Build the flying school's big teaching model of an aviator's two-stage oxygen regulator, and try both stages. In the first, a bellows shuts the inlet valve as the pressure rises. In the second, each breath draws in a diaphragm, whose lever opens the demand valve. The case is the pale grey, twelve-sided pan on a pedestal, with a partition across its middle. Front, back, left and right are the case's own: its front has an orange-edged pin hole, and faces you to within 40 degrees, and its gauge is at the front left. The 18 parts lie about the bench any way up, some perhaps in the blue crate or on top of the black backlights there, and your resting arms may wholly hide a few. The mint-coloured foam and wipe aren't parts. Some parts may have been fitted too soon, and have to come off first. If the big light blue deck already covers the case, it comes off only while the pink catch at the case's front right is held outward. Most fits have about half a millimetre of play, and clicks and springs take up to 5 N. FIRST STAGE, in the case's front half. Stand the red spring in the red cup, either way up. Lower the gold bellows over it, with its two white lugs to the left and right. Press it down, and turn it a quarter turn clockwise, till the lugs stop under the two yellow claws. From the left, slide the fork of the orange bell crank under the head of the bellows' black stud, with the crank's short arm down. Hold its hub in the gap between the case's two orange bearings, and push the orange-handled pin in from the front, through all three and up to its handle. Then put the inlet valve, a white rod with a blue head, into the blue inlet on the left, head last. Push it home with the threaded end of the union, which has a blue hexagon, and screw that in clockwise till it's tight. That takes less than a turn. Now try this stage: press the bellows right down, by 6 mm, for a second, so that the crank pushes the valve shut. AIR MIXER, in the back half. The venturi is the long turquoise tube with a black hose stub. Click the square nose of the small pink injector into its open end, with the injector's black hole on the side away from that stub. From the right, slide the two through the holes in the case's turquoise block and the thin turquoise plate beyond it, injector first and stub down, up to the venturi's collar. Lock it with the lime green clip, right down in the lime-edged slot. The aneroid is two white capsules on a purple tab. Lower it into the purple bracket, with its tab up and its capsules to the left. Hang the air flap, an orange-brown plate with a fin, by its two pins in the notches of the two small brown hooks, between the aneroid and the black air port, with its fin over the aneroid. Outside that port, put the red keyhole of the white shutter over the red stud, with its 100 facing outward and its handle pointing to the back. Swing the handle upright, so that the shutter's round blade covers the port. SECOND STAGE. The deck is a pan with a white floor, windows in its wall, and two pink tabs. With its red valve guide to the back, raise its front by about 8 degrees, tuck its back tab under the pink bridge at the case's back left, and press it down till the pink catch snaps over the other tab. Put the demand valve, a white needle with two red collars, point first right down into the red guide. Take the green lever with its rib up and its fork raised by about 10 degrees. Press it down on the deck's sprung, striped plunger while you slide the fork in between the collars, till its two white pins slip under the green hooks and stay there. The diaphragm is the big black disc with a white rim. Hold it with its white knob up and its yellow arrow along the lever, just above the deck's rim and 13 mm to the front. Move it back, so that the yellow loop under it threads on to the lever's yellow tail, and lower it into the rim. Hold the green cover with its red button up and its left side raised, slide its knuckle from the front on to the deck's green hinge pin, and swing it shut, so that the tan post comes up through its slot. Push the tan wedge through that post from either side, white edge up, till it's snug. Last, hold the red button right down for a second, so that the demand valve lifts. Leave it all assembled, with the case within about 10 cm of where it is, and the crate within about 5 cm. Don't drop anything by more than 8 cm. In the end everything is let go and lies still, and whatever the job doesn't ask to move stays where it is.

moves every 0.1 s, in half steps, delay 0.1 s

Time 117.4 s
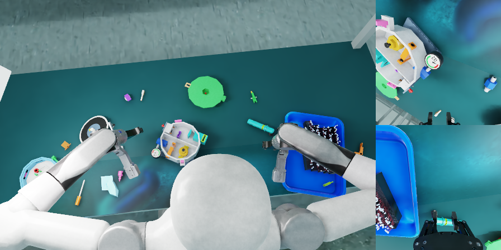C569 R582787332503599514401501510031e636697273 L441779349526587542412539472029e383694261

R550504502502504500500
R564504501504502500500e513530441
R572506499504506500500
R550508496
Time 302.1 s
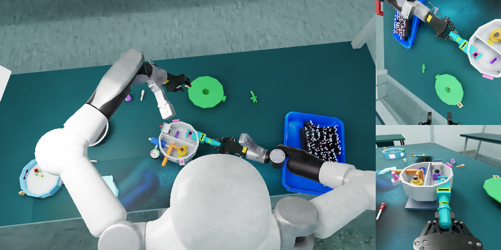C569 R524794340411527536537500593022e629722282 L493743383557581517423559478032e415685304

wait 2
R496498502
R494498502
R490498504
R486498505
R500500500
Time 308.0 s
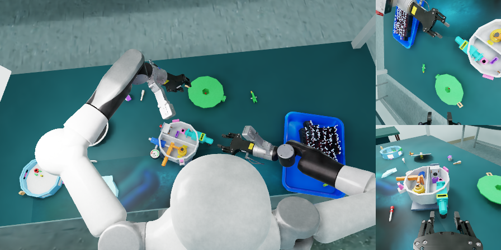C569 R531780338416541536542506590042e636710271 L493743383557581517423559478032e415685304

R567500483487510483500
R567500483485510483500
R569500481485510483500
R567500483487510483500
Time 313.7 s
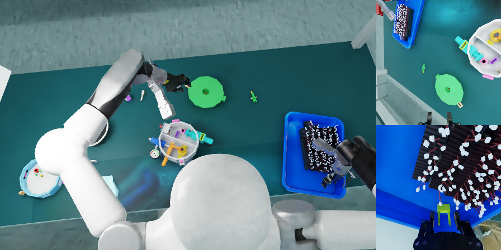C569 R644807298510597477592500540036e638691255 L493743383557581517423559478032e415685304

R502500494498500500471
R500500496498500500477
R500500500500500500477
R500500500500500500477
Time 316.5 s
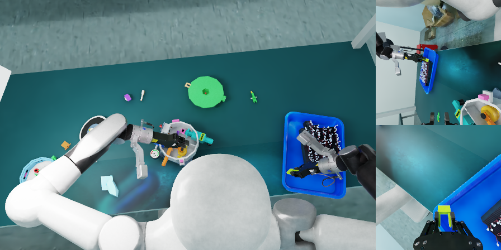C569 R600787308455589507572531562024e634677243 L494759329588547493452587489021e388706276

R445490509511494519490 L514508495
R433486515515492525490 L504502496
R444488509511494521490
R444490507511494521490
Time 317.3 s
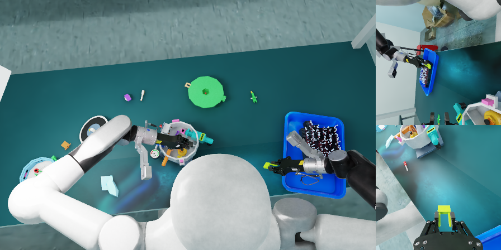C569 R576782312430569516555538574024e636683245 L496760329588547492453587490021e389707278

R444490509511494521490
R446490507511494521490
R435486513515492523490
R445490511511494519490
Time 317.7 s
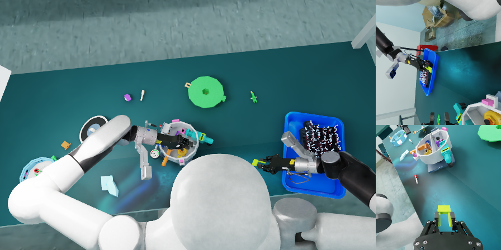C569 R564780315419555518545539581024e638688249 L496761329588547492453587490021e389707278

R445488511511494521490
R437486513513492525490
R445490509509494520490
R445490509511494521490
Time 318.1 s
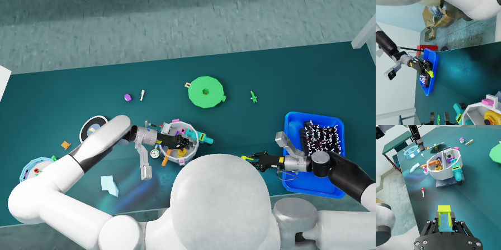C569 R552777317410541518534537586024e639695254 L496761329588547492453587490021e389707278

R435488513515494523490
R446492507509494518490
R446490507509492520490
R435488511513492525490
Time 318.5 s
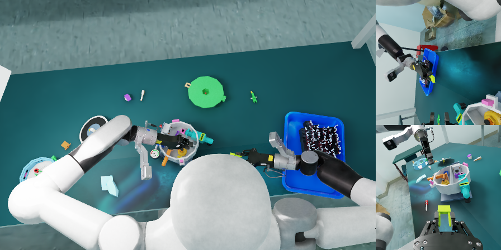C569 R541774320405525517525533591024e638704261 L496761329588547492453587489021e389707278

R444492507511494521490
R446492507511494521490
R437488511513492523490
R444490507509492518490
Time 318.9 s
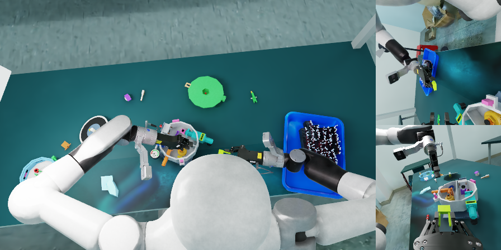C569 R529771322401508514516528595024e636715268 L496761329588547492453587489021e389707278

R444488509511494521490
R441486511513494523490
R454490506509494516490
R464492506507496514490
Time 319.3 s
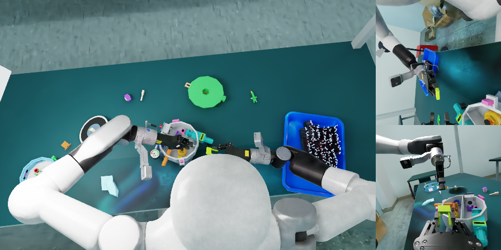C569 R518769324401493509508521597024e631726276 L496761329588547492453587489021e389707278

R466492508507496514490
R466492506507496512490
R480494505504498506490
R484496503502498506490
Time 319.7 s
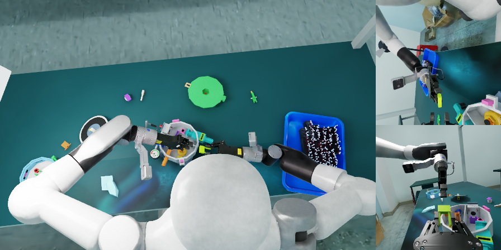C569 R512768325401484506503517599024e626732280 L496761329588547492453587489021e389707278

R484496505504498506490
R482494505504498506490
R486494503504498506490
R486494505504498506490
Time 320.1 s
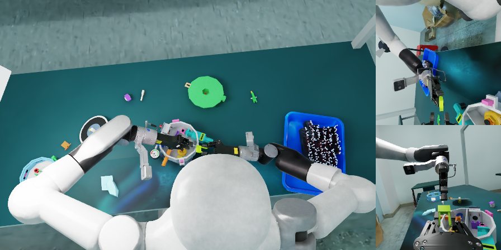C569 R509767325402481504501515599024e624735281 L496761329588547492453587489021e389707278

R486496505504500506490
R486494505504500506490
R492498502
R496498502
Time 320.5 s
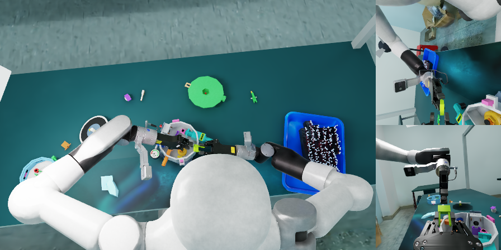C569 R506766326403477503500513599024e621738283 L496761329588547492453587489021e389707278

hold
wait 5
L512512499
L522520497
L518516495500502498500
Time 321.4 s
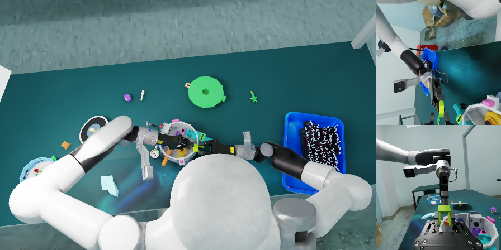C569 R506766326403476503500512599024e621738283 L498762329588547493453587489021e390707278

L514512497
L514512501
L514508501
L508506500
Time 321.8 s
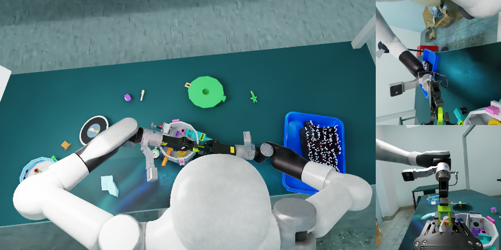C569 R506766326403476503500512599024e621738283 L501764328588546492453588490021e391709281

L508506500
L510506500
L512508501
L510508500
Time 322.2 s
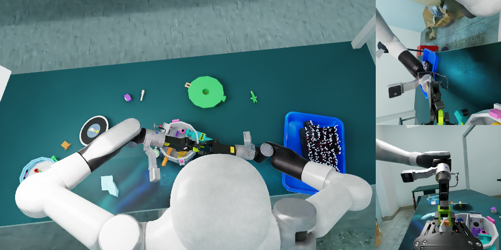C569 R506766326403476503500512599024e621738283 L504766328588546492453588490021e392710282

L504504500500500500479
L500502502500498500479
L500500502502498500490
L500498502502500500493
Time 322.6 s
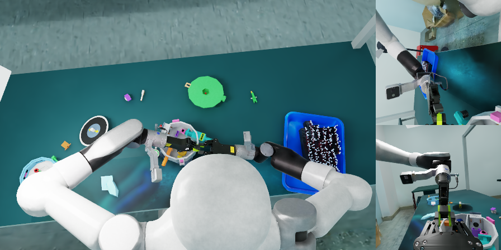C569 R506766326403476503500512599024e621738283 L505767328588546492453588490008e392710282

L498498502500500500493
L498498502500500500493
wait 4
R502502498500500500514
R502502498500500500512
R502502500500500500509
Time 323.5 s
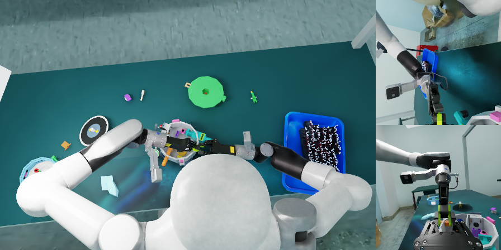C569 R506766326403476503500513599029e621738283 L504766328588546492453588490008e392710282

hold
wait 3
R516502499
R530506499
R534510502
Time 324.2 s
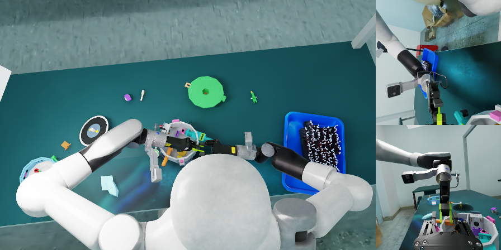C569 R508766326403476502499512599035e621738283 L504766328588546492453588490008e392710282

R520506501
R516504501
R516504501
R518506503
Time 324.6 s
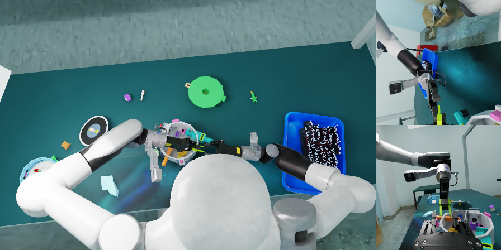C569 R512768326403476503500513599035e623737281 L504766328588546493453588490009e392710282

R516504501
R516504501
R516504501
R514502503
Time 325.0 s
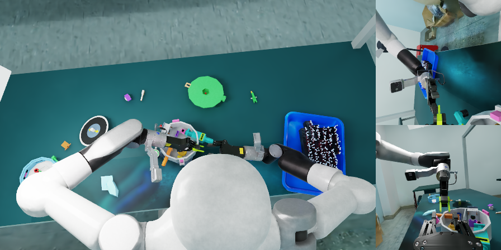C569 R515768326403476503500513599035e624736281 L504766328588546492453588490009e392710282

R508502502
hold
hold
hold
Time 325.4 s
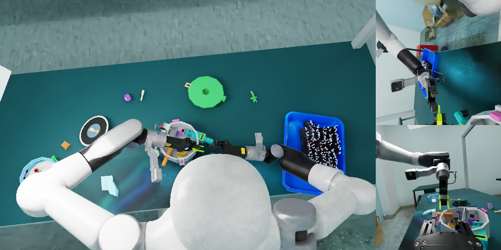C569 R517769326403476503500513599035e625735280 L504766328588546492453588490009e392710283

hold
R504500492496498494500 L504500506504504508492
R511500482493496488500 L506502510505508516492
R517500471489492481500 L509498516509510524492
R520500463487490475500 L509500518509512530492
R524500461487490473500 L511496523511514531492
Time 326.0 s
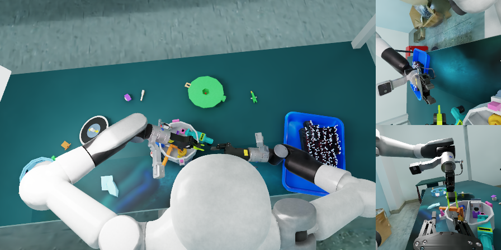C569 R519769321401487500497519598035e628730277 L505767330580559490440580496009e396707288

R526498461485490473500 L511498525512514533492
R526500461485490473500 L511498525512514535492
R524498461487490473500 L511498525512516535492
R519498469489492479500 L511500525510516535492
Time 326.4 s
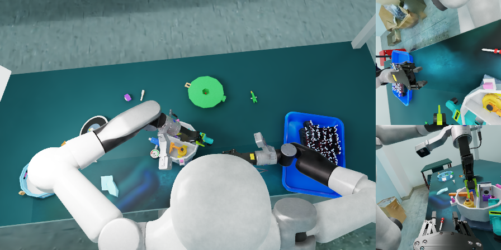C569 R524770313400506493495531595035e634719272 L507768335562578488423563509009e405699298

R515498477493494486500 L511500523510514535492
R507498488496496492500 L511500523512514535492
R502498496 L511500525512516535492e572470539
L511500525510516535492e578472536
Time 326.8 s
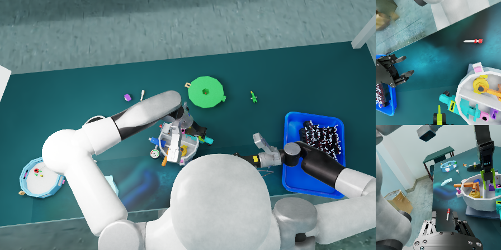C569 R527770309402515489495536593035e636714270 L508768340538592490411540521009e418691307

L515498523510514535492
L511502523512514537492
L511504523510516535492
L507520518509512526492
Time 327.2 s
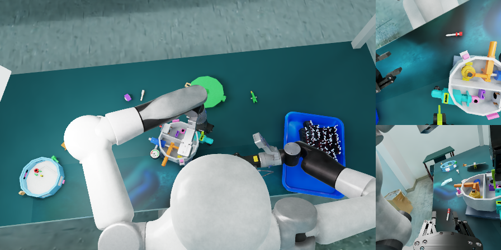C569 R527770309402515489495536593035e636714270 L510769345513599494407514533009e434686313

L505532512505508518492e558482507
L502534506503504512492e546484502
L498516506504502508492
L496514502
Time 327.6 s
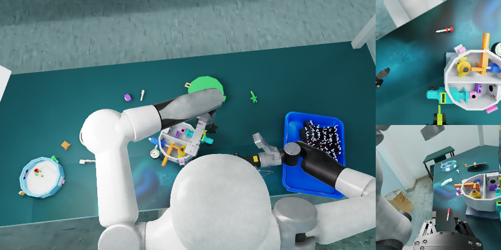C569 R527770309402515488494536593035e636714270 L512774347501600498407501538009e446683315

L498516502
L498520500
L498518500
L498516498
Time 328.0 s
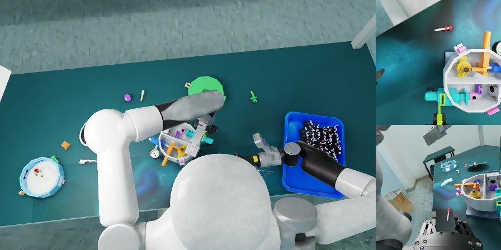C569 R527770309402515488494536593035e636714270 L511777348500600498408500538009e447684315

L500516498
L500516498
L498510500
L498504500
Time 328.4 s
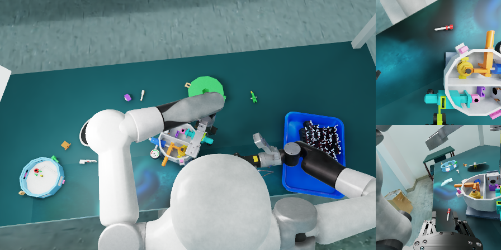C569 R527770309402515488494536593035e636714270 L512780348500600498408500538009e447686315

hold
hold
L486492493496498492492
L477482485495496484492
L457466478495492474492
